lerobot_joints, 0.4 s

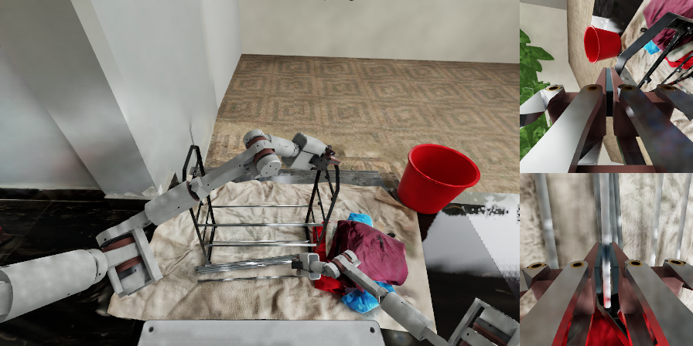R joints 124 -80 -143 -48 31 35 -62, 587 -143 39, 48 24 -85, 87 3 50, 8. L joints -130 -104 151 -83 -21 56 81, 653 -216 560, 40 -73 -55, -26 49 -83, 0. Torso joints 106. Base. Camera 113 1 1051, 71 0 -71, 0 -100 0
{"right_j1.pos": 123.9, "right_j2.pos": -80.2, "right_j3.pos": -143.4, "right_j4.pos": -47.5, "right_j5.pos": 31.3, "right_j6.pos": 34.8, "right_j7.pos": -62.4, "right_grip.pos": 10, "left_j1.pos": -129.6, "left_j2.pos": -104.1, "left_j3.pos": 150.8, "left_j4.pos": -82.6, "left_j5.pos": -21.1, "left_j6.pos": 56.2, "left_j7.pos": 80.6, "left_grip.pos": 0, "t1.pos": 105.8, "forward.pos": 0.0, "left.pos": 0.0, "turn_left.pos": 0.0}

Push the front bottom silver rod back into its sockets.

{"right_j1.pos": 123.7, "right_j2.pos": -79.9, "right_j3.pos": -143.4, "right_j4.pos": -47.9, "right_j5.pos": 31.4, "right_j6.pos": 34.9, "right_j7.pos": -62.4, "right_grip.pos": 0, "left_j1.pos": -130.2, "left_j2.pos": -104.4, "left_j3.pos": 150.9, "left_j4.pos": -81.9, "left_j5.pos": -21.7, "left_j6.pos": 57.4, "left_j7.pos": 80.4, "left_grip.pos": 0, "t1.pos": 105.8, "forward.pos": 0.0, "left.pos": 0.0, "turn_left.pos": 0.0}
